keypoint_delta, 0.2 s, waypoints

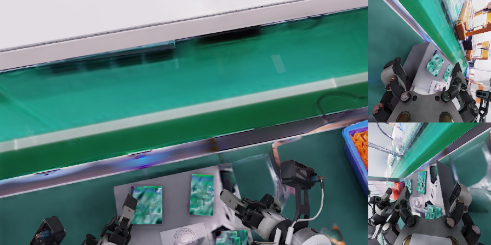R 110 744 207, -50 53 69, 74 68 1, 103. L -128 746 167, 5 58 81, 52 -71 48, 113. Camera 900, 0 90 44, 100 0 0

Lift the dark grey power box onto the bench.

R528468507495493500504500503 L472468494502494504493503499
